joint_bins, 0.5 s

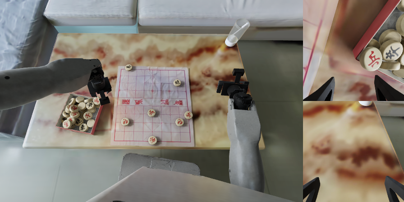R joints 6 -8 0 98 0 -39 -1, 599 -289 123, 80 -9 -59, 0 -99 15, 89. L joints 53 65 -90 -98 -33 -16 68, 447 377 96, -9 15 -99, -53 83 17, 54. Torso joints -485. Base. Head 8 68. Camera 154 66 822, 37 5 -93, 15 -99 0

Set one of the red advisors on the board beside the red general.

128 128 128 128 128 128 128 253 122 151 121 99 112 144 126 152 128 128 128 128 128 128
